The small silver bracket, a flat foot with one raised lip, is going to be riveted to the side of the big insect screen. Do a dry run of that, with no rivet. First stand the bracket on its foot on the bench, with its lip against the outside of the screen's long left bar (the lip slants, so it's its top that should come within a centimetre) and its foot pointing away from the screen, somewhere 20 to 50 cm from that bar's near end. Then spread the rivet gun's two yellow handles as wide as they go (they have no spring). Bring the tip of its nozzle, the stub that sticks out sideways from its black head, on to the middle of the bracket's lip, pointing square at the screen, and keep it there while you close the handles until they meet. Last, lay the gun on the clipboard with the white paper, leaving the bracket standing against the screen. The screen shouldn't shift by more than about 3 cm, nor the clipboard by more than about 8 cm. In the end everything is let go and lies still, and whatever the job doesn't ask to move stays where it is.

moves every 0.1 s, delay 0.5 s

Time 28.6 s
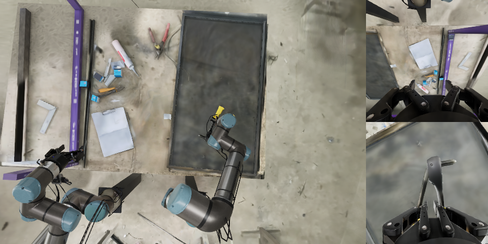C586 R563836269500600500416500554022 L373748239503588547400500507088

R482501505500484500518
R476502506500479500518
R471502508500475500518
R466502508500470500518
R461502509499466500518
R456502509499462500518
R452502509499458500518
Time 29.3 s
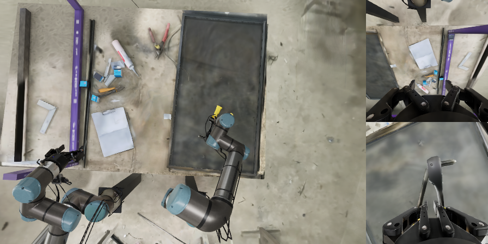C586 R560836270500600500412500548022 L373748239503588547400500507088

R449502510500455500518
R445502509500452500518
R442502508500449500518
R438502507500447500518
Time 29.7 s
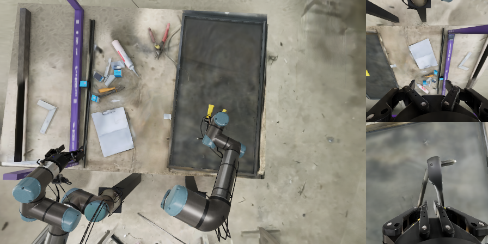C586 R553836272500600500403500526022 L373748239503588547400500507088

R436502506500444500518
R433502504500443500518
R432502502500441500518
R430502500500440500518
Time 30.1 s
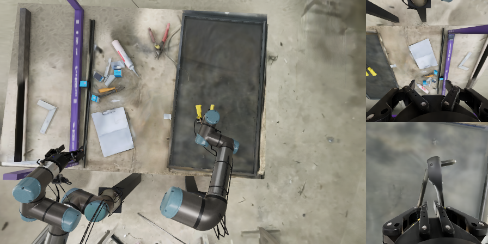C586 R541836274500600500401500489022 L373748239503588547400500507088

R429502498500439500518
R428502496500439500518
R428502494500438500518
R428502492500438500518
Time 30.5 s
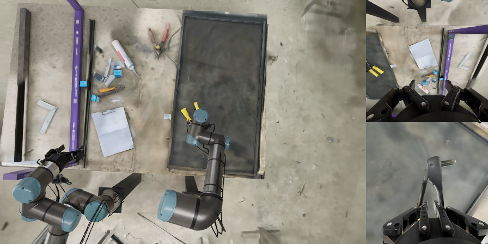C586 R526836276500600500416500446022 L373748239503588547400500507088

R429502490500439500518
R430502488500439500518
R432502486500441500518
R433502484500442499518
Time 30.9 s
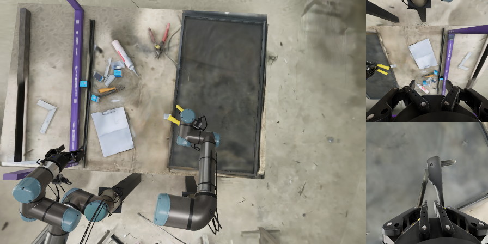C586 R509837276500600500453500412022 L373748239503588547400500507088

R436502482500443499518
R438502481500445499518
R442502480500447500518
R445502480499450500518
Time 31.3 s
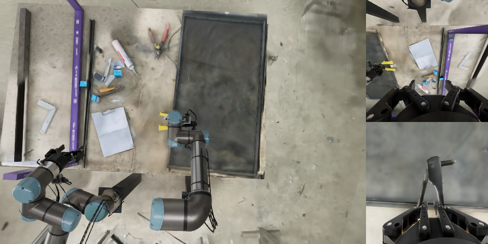C586 R492837274500600500502500400022 L373748239503588547400500507088

R448502480499453500518
R451502480499456500518
R456502480500460500518
R460502481500463500518
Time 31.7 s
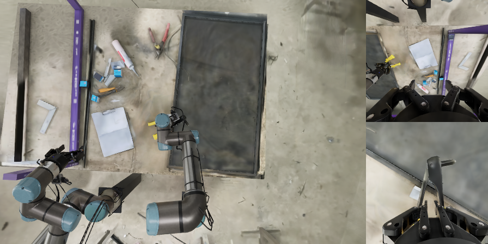C586 R477837270500600500548500412022 L373748239503588547400500507088

R465502483500467500518
R470502485500472500518
R475502486500476500518
R480502489500482500518
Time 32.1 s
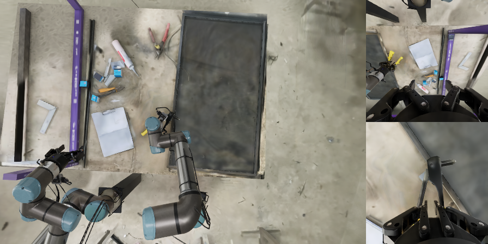C586 R464838266500600500579500438022 L373748239503588547400500507088

R486502492500487500518
R491502494499492500518
R494502496499495499518
R497502497499497499518
